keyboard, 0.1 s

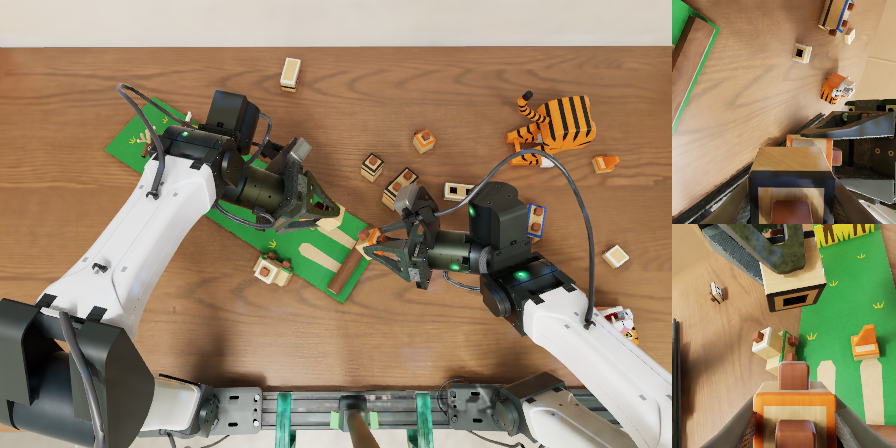R 60 606 178, -89 39 22, 37 38 85, 31. L -12 582 215, 80 59 -9, 60 -79 12, 31. Camera 784, 0 95 33, 100 0 0

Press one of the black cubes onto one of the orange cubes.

R> x31 L> r1 x31
